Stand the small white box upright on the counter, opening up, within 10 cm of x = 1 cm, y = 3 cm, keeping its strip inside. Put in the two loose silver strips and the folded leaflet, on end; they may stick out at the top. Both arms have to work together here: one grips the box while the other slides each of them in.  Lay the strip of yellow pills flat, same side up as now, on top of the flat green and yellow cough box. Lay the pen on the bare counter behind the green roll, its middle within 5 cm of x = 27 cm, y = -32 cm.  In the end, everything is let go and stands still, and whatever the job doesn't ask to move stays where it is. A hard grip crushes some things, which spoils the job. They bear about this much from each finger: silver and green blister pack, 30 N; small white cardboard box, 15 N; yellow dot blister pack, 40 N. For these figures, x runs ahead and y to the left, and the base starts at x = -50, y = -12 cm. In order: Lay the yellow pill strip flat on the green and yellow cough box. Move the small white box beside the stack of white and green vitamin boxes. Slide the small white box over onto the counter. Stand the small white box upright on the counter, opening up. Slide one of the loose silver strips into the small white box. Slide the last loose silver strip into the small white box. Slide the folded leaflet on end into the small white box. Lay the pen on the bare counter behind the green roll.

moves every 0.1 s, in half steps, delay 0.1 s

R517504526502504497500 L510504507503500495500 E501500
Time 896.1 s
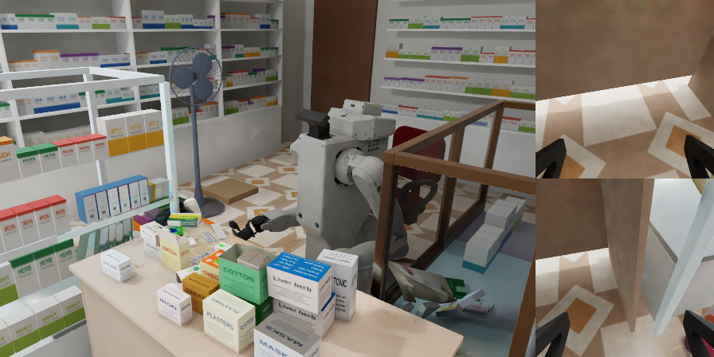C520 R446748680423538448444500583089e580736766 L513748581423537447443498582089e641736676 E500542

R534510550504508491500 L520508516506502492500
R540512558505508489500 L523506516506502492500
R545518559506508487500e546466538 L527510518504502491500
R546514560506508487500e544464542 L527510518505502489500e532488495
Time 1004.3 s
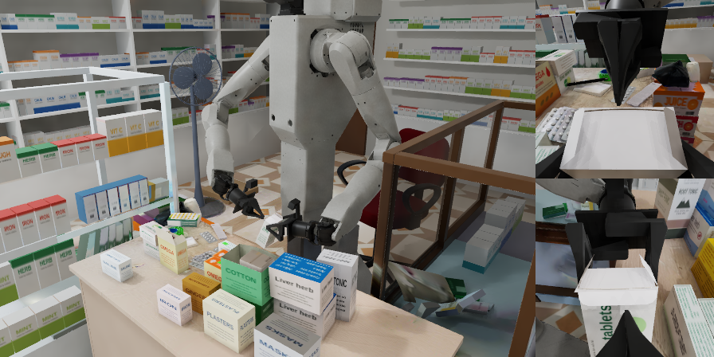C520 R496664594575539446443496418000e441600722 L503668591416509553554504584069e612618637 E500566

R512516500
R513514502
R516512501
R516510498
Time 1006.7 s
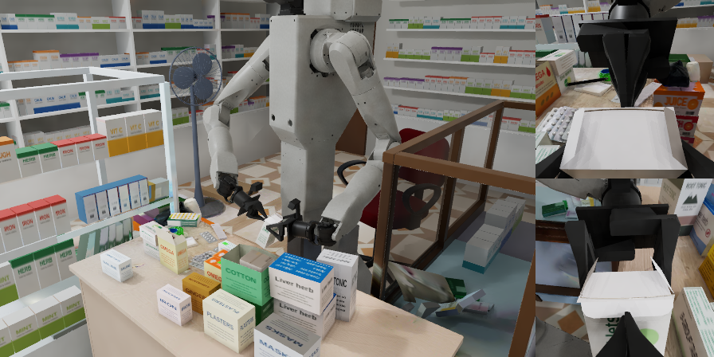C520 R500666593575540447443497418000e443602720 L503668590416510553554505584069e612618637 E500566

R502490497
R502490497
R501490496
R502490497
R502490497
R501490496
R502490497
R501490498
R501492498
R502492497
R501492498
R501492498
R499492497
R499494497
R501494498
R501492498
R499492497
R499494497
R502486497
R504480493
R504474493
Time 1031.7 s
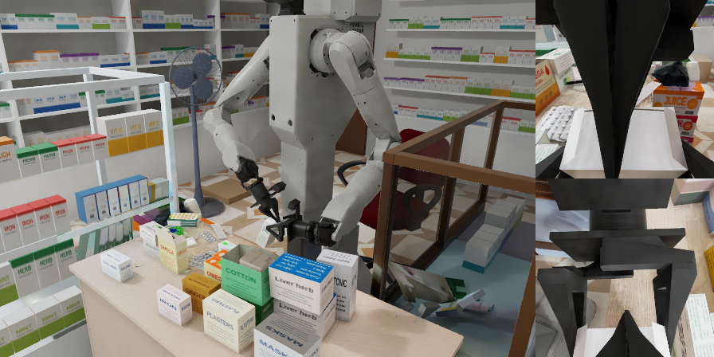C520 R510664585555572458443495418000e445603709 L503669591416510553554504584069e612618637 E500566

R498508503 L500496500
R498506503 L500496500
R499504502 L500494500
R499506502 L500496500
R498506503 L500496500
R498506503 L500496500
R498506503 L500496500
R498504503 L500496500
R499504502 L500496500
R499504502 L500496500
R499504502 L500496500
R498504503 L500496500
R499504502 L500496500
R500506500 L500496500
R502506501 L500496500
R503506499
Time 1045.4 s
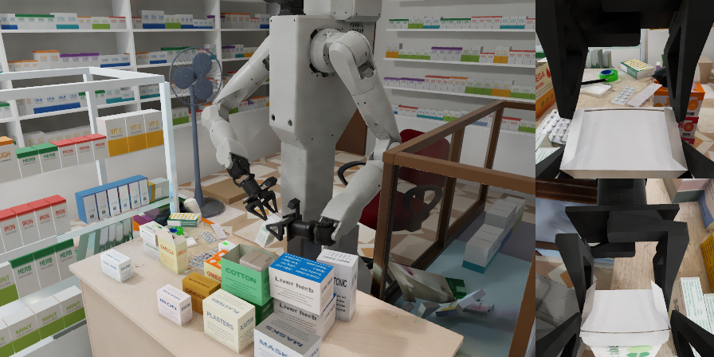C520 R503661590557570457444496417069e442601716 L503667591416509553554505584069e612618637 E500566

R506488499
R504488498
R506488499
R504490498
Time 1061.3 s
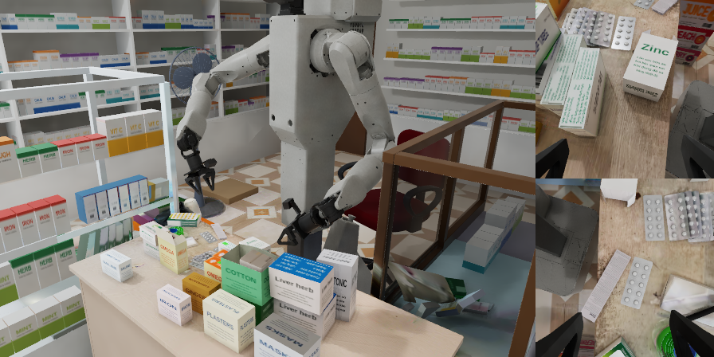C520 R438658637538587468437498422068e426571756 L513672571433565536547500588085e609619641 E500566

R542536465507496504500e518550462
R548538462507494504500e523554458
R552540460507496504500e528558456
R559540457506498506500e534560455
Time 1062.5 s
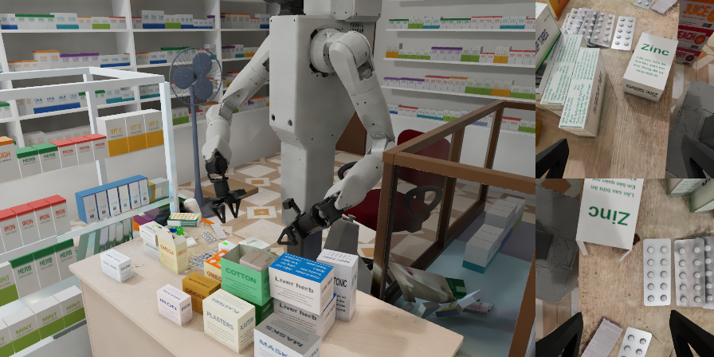C520 R466677611523595477437497422068e449605730 L513672571433565536547500588085e609619641 E500566

R571518458503510499500e573550462
R568514461503510499500e573544464
R565514466504510501500e572540466
R561512468503512499500e570534469
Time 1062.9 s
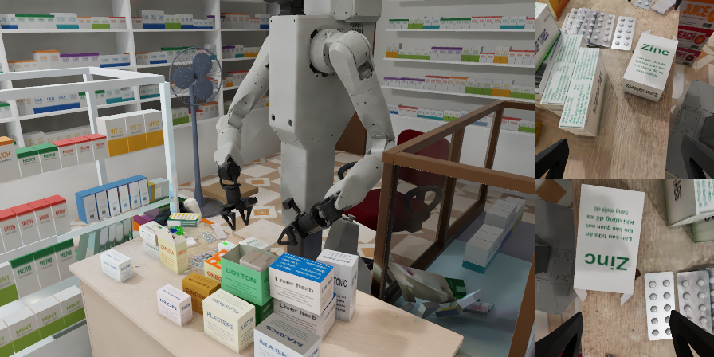C520 R475680604520595478433497426068e460613723 L513672571433565536547500588085e609619641 E500566

R557508471502512497500e566530472
R551508476504510498500e561524476
R544508481504510498500e555520478
R539504485504510498500e547516483
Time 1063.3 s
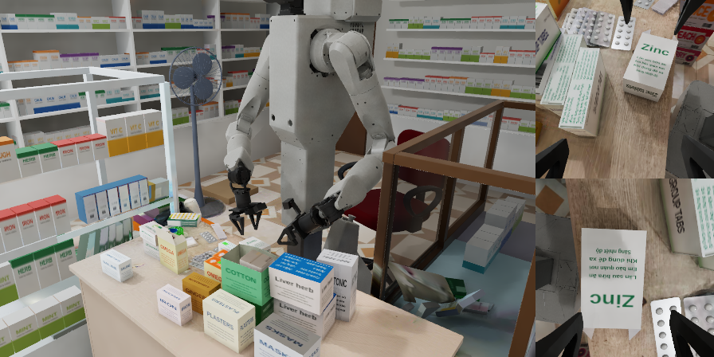C520 R484682597518596478427498431068e472619717 L513672571433565536547500588085e609619641 E500566

R531502489504508498500e539512487
R524502492501506498500e530508491
R515502495e518504495
R509502501e508500498
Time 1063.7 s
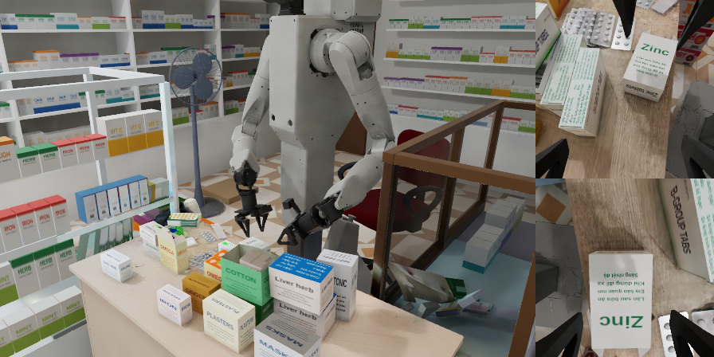C520 R488682595518596478425499434068e478621715 L513672571433565536547500588085e609619641 E500566

hold
hold
hold
hold
R500500500501502498517
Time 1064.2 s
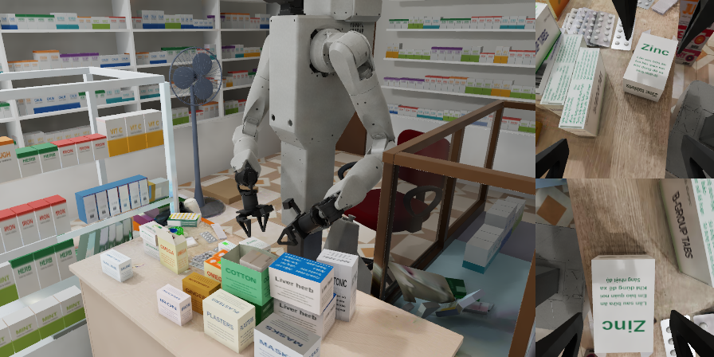C520 R489682595518596478425499434068e478621715 L513672571433565536547500588085e609619641 E500566

R500500500501500498517
R500498500500500500511
hold
hold
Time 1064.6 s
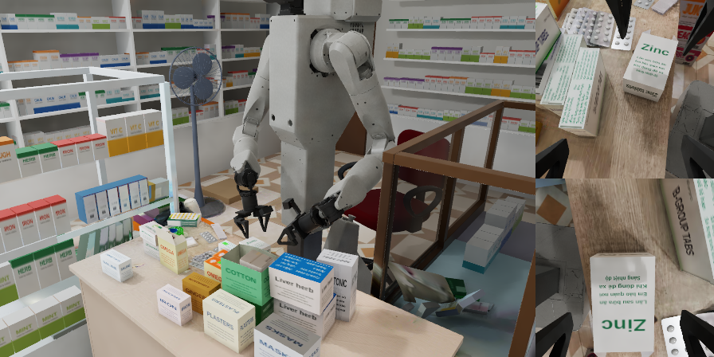C520 R489682596518596479425500434084e479621715 L513672571433565536547500588085e609619641 E500566

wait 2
R506528494
R511552490
R518560490
R518530495e542508487
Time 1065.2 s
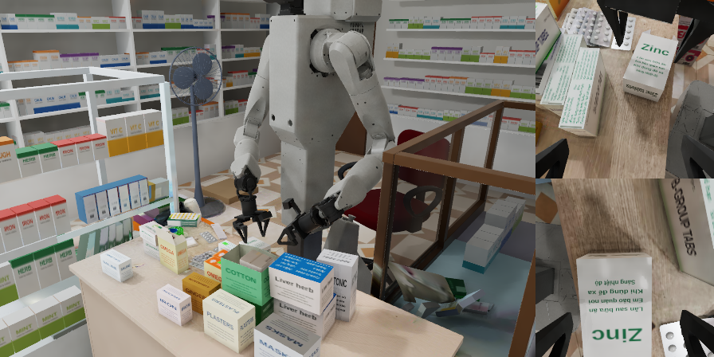C520 R488689595516596479424498435084e481622714 L513672571433565536547500588085e609619641 E500566

R514522493e541508489
R514522490
R514528493
R510524495
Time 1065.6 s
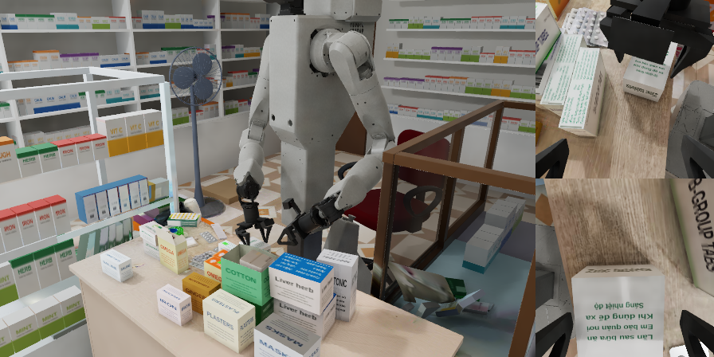C520 R490694593517596478424499435084e487623711 L513672571433565536547500588085e609619641 E500566

R508518495
R506514494e528502490
R506512494e531504489
R512512496
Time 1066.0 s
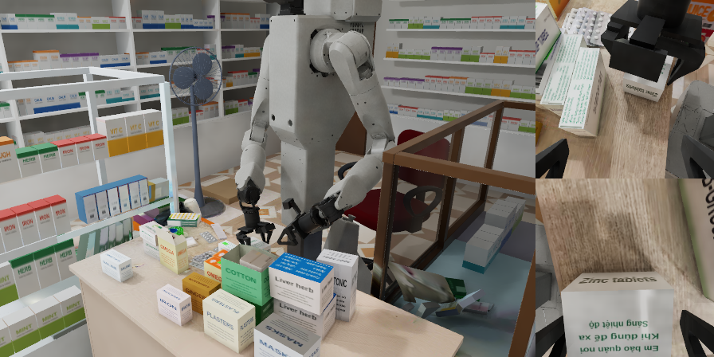C520 R490698592517596478424498435084e490624710 L513672571433565536547500588085e609619641 E500566

R516514498
R508510498
R504504498
hold
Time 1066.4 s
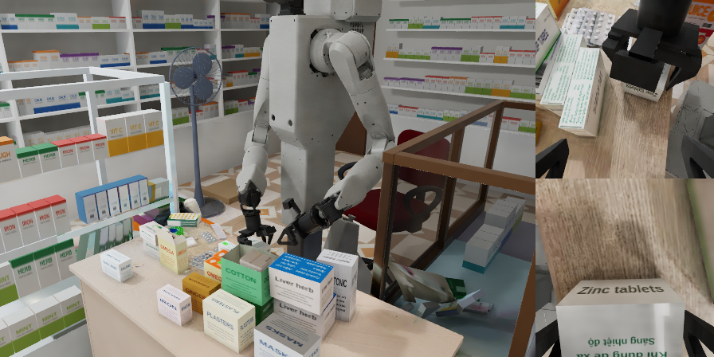C520 R491701592517596479424499435084e493624709 L513672571433565536547500588085e609619641 E500566

R501496498
hold
Re509500497
Re509500497
R506498499
R506498499
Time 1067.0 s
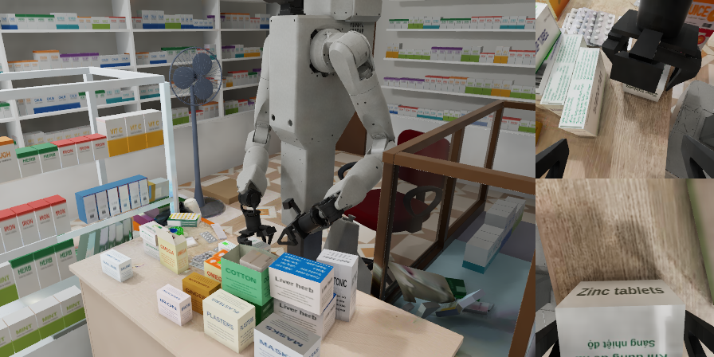C520 R492701592517596478424499435084e494625709 L513672571433565536547500588085e609619641 E500566

R503496499
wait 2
R502498501501500498495
R502498501501500498495
R500498500500500500494
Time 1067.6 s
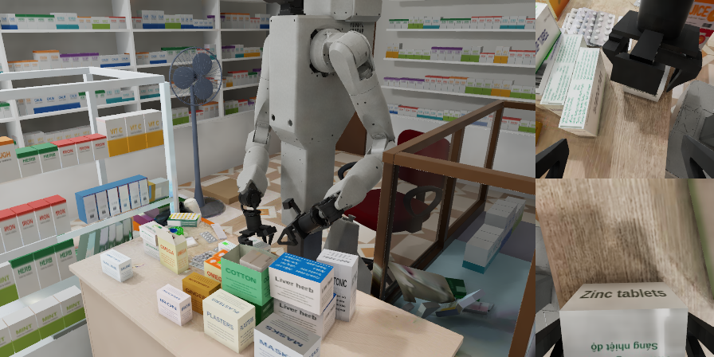C520 R492701592518596479424500435079e494625708 L513672571433565536547500588085e609619641 E500566

R500498500500500500494
R500498500500500500494
R500498500500500500494
R500498500500500500494
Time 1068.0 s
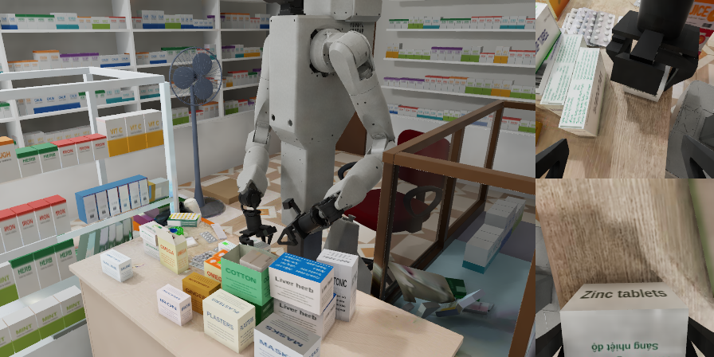C520 R492701592518596479424500435072e494625708 L513672571433565536547500588085e609619641 E500566

R500498500500500500494
hold
hold
hold
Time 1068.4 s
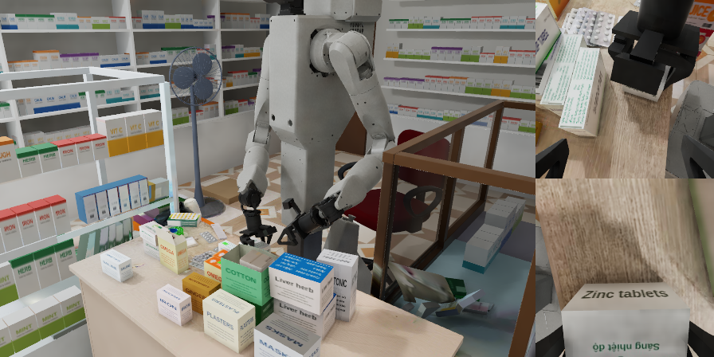C520 R492701592518596479424500435066e494625709 L513672571433565536547500588085e609619641 E500566

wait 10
R494472498488500490500
R487448498475500479500
R483442503467500474500
R476458515470502476500
R484472521471502474500
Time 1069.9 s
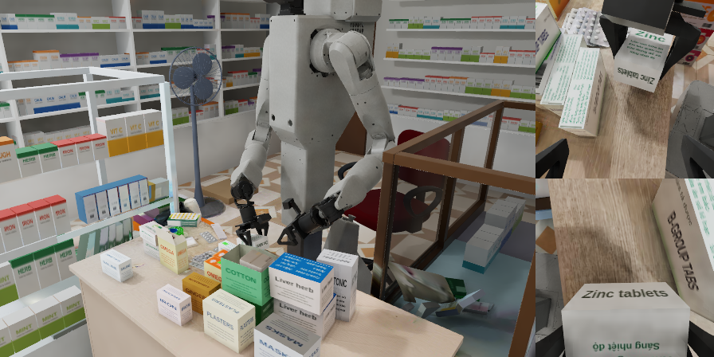C520 R489690590533586460424498435066e495625716 L513672571433565536547500588085e609619641 E500566

R492472519470500473500
R493472517470500473500
R487472516470500473500
R485474516470500473500
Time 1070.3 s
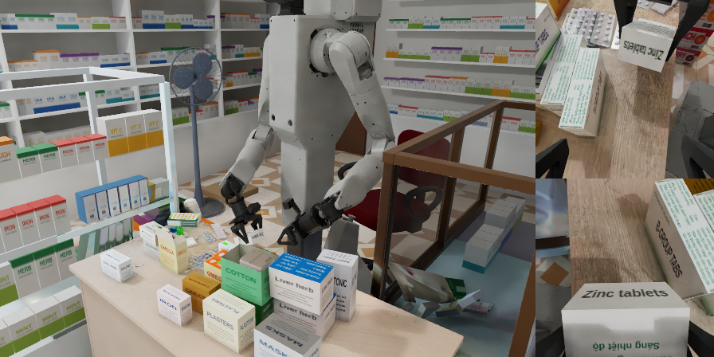C520 R487686593546570445424499435066e497625723 L513672571433565536547500588085e609619641 E500566

R485478519471500474500
R486484525473500473500
R488484526473500473500
R485486523470500473500
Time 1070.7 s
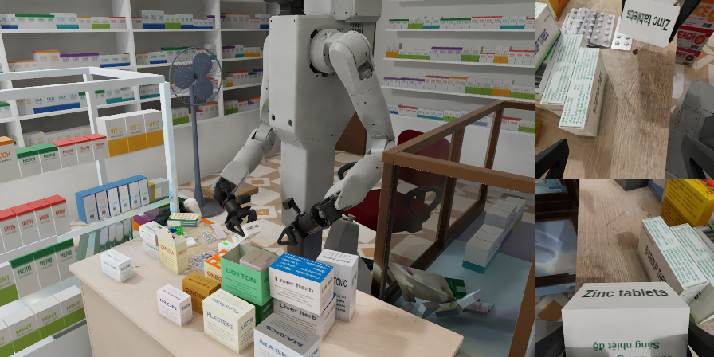C520 R484680596558543431424499435066e498625726 L513672571433565536547500588085e609619641 E500566

R483486522470500473500
R484490521473500475500
R486492517478500479500
R491490511482500484500
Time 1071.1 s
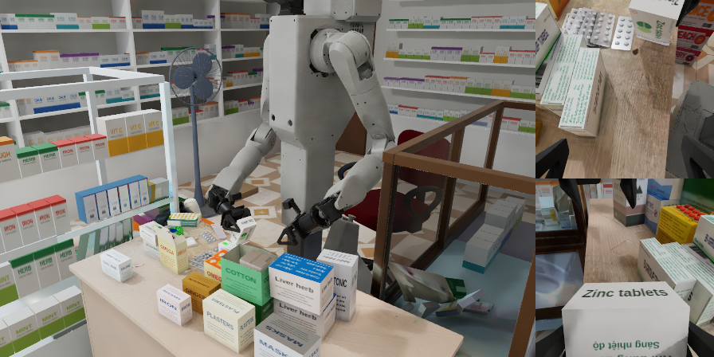C520 R480679602564519425424500435066e499625726 L513672571433565536547500588085e609619641 E500566

R496492502489500491500
R493492503489500491500
R490488505486500488500
R487490506484500487500
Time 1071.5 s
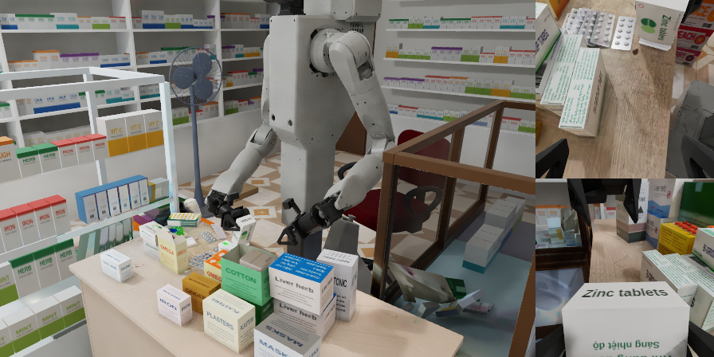C520 R480678603565509424424500435066e499626725 L513672571433565536547500588085e609619641 E500566

R486490507484500487500
R489490502491500492500
R493492496
R496492495
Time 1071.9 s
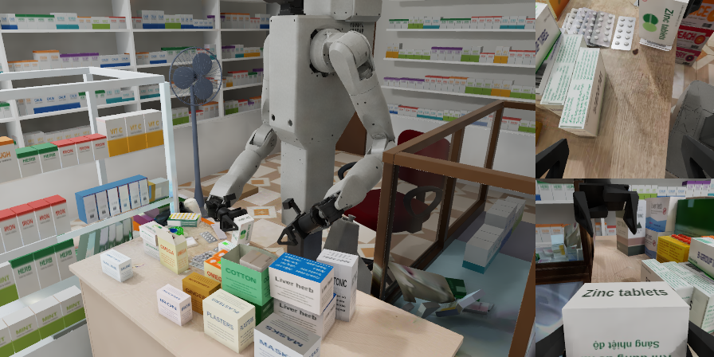C520 R478678605565499424424501435066e499626722 L513672571433565536547500588085e609619641 E500566

R496492495
R496492495
R495492497
R497492498
R498492496
R497494498
R497494498
R497494498
R499494497
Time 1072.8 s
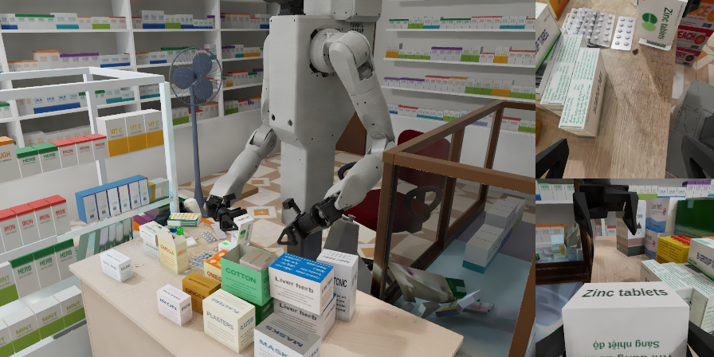C520 R478678605565499424424501435066e499626722 L513672571433565536547500588085e609619641 E500566

R498496499
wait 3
R502490501
R502482501
R502484501
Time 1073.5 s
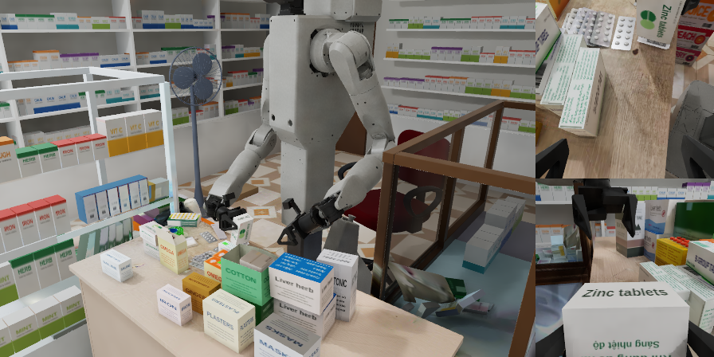C520 R478676604565498424424500435066e498626722 L513672571433565536547500588085e609619641 E500566

R502494501
R502502504
R503504507
R502504504
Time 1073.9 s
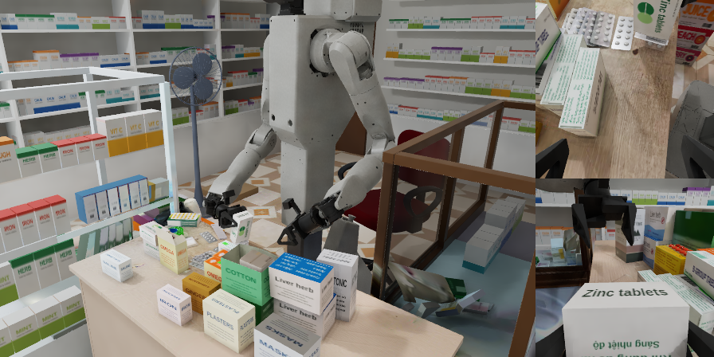C520 R478674603566498425424499434066e499626722 L513672571433565536547500588085e609619641 E500566

R502504504
R502502504
hold
hold
R502502504
R502504504
R501502503
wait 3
R507504493512502510500
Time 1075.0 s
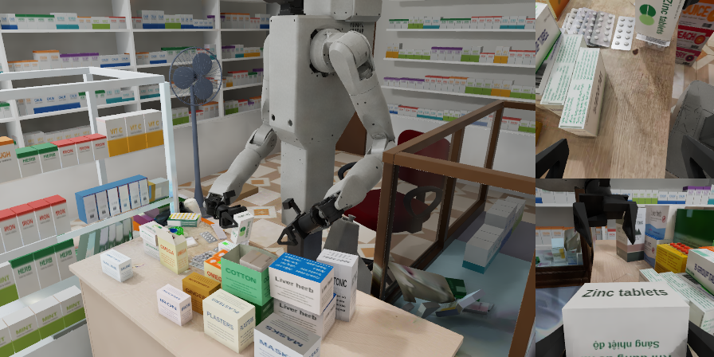C520 R478674603566498424424499434066e499626723 L513672571433565536547500588085e609619641 E500566

R517508485523502523500
R524506485527498527500
R526506481529498526500
R524510482529500526500
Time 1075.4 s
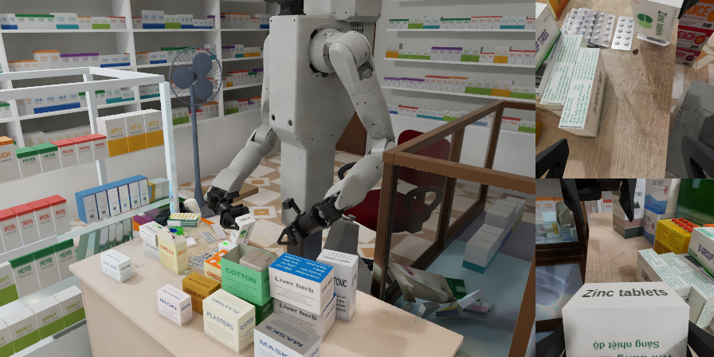C520 R480677600562523425423500436066e499625727 L513672571433565536547500588085e609619641 E500566

R524510482529498526500
R523516484529498526500
R518518483529500526500
R514518483529500526500
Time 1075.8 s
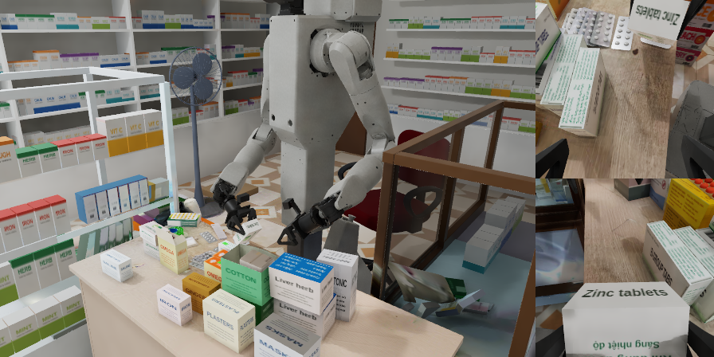C520 R485681598557546432424501436066e499625728 L513672571433565536547500588085e609619641 E500566

R513518480527498527500
R510520478527498527500
R509522479527500527500
R509522479527500527500
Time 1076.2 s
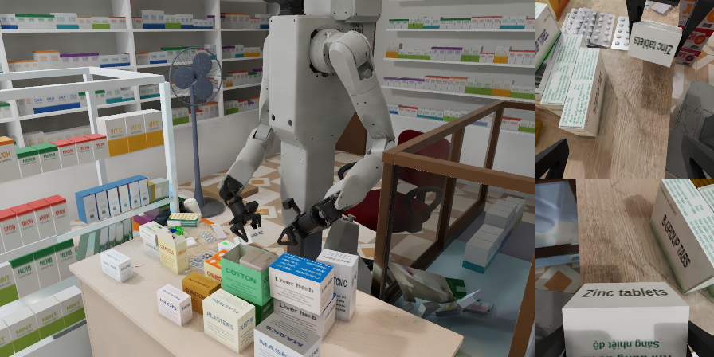C520 R487688597547570446424501435066e497625725 L513672571433565536547500588085e609619641 E500566

R511522479526500526500
R508524481525500524500
R504522483523500523500
R502516487518498516500
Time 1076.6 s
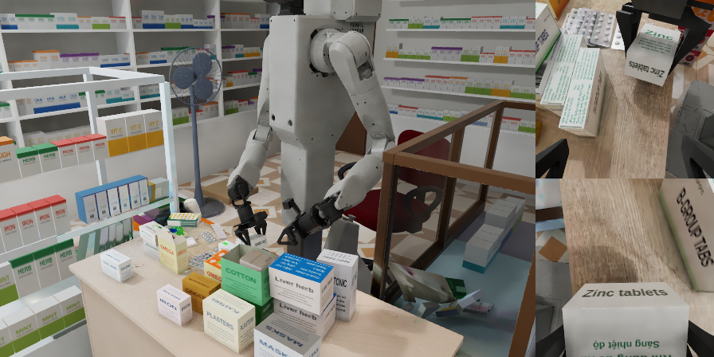C520 R490695594531587462423499436066e496625718 L513672571433565536547500588085e609619641 E500566

R502510489514498512500
R498510492512500510500
R500510493511500512500
R504506493509498508500
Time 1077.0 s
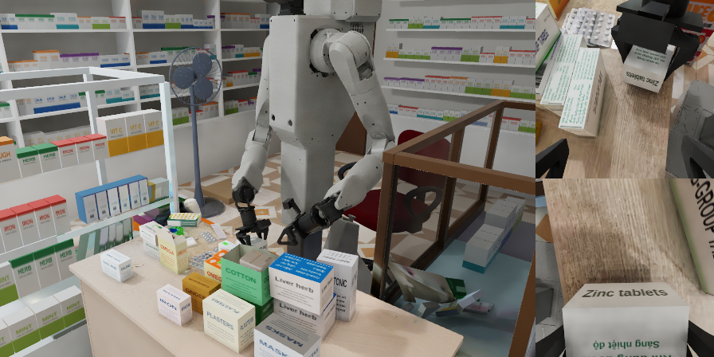C520 R490699593523593471423499436066e495625713 L513672571433565536547500588085e609619641 E500566

R505506492509498508500
R500508493511500509500
R500508493508500510500
R500500493504498505500
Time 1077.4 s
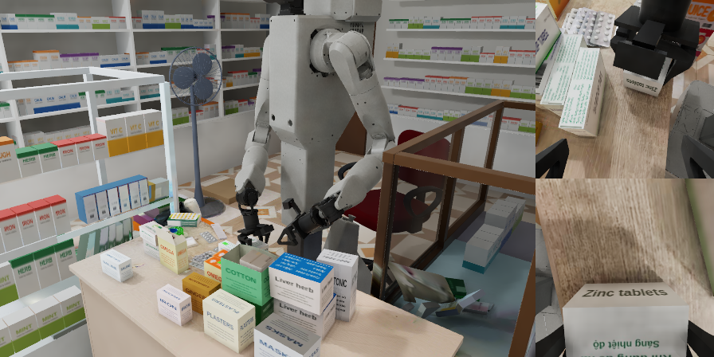C520 R490701593518596477423499436067e494625710 L513672571433565536547500588085e609619641 E500566

R502498497
hold
hold
hold
R498498499500500500515
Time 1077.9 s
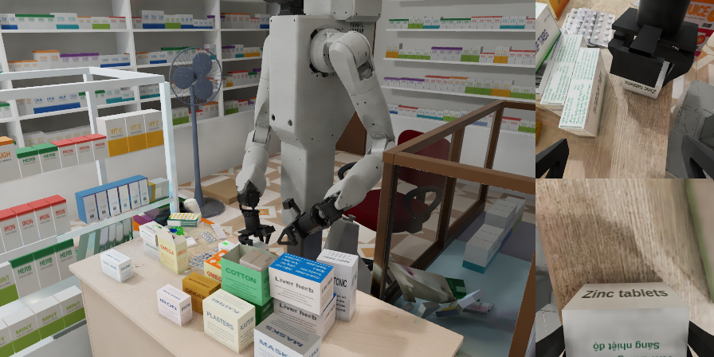C520 R491701592518596478424499435067e494625709 L513672571433565536547500588085e609619641 E500566

R498498499500500500515
R498498499500500500510
hold
hold
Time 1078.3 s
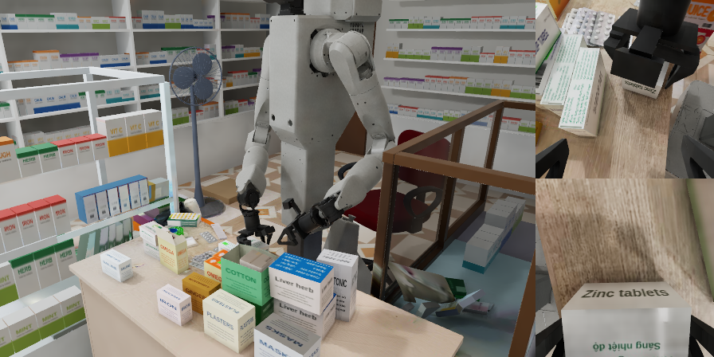C520 R491701593518596478424499435081e494625709 L513672571433565536547500588085e609619641 E500566

R498496499
hold
R496468507
R490440512
R474420521492498497500
R458422535490496493500
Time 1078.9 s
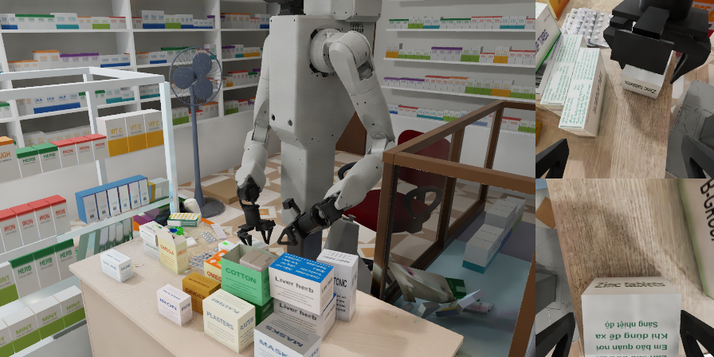C520 R491694593519595478424500435081e492624712 L513672571433565536547500588085e609619641 E500566

R446422553485496486500e475494575
R439422560482494484500e478490581
R441432569482494481500
R446442575484492480500
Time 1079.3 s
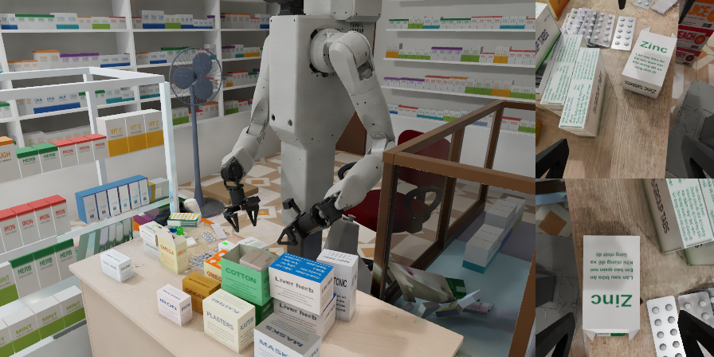C520 R478675603531589466427499432081e485623726 L513672571433565536547500588085e609619641 E500566

R446460568487494484500
R442476560489496488500
R449484553490496489500
R473494535495498492500
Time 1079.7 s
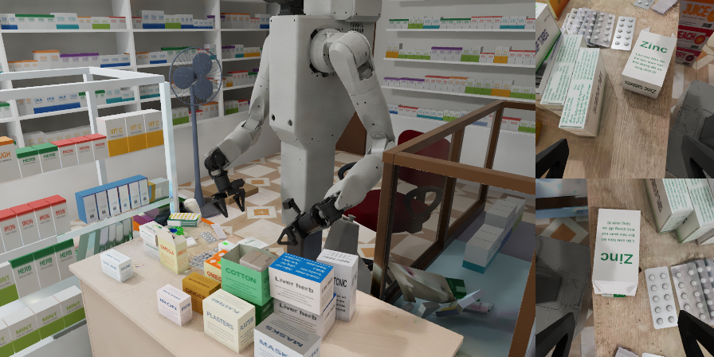C520 R467669613539583460429500429081e481620736 L513672571433565536547500588085e609619641 E500566

R473494535494498494500
R465488539490496489500
R450486551489496488500
R454494541496498495500
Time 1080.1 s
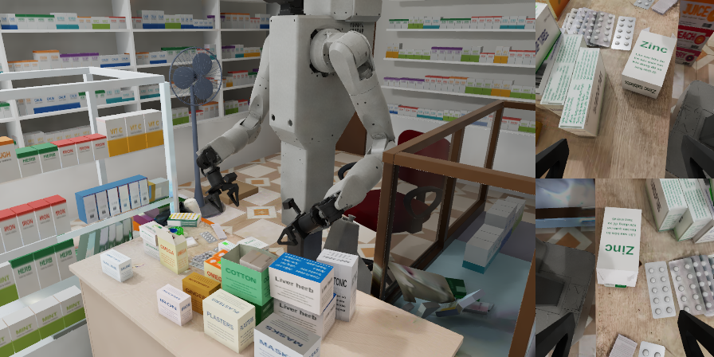C520 R459665620547576455431499427081e479619742 L513672571433565536547500588085e609619641 E500566

R459496540496498495500
R464490541492496490500
R455486543489496488500
R459492538494498494500
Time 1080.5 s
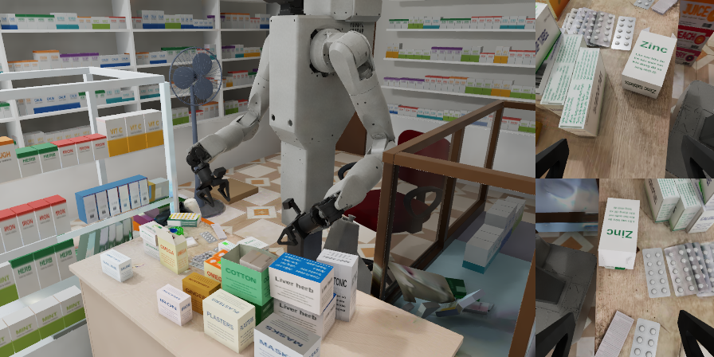C520 R452663626551572453433499426081e476616746 L513672571433565536547500588085e609619641 E500566

R465498535498500496500
R476494525495498492500
R480492520494498491500
R478494519496498495500
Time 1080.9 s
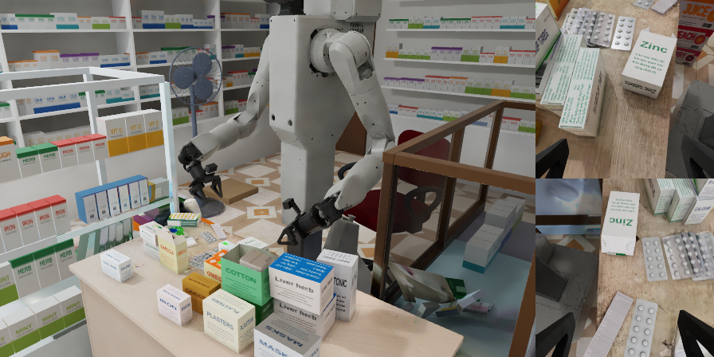C520 R445662633555568451434500425081e473614750 L513672571433565536547500588085e609619641 E500566

R482496517
R486494515497500498500
R486492510
R488494511497500498500e485486512
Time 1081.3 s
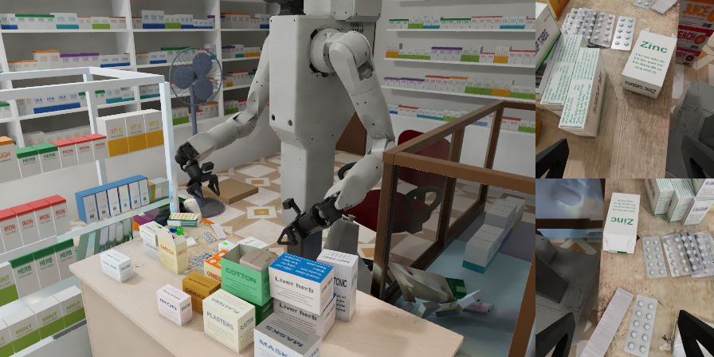C520 R442661635556566450434499425081e472614751 L513672571433565536547500588085e609619641 E500566

R490496512e482486512
R484496513499498497500
R488496507
R496496502
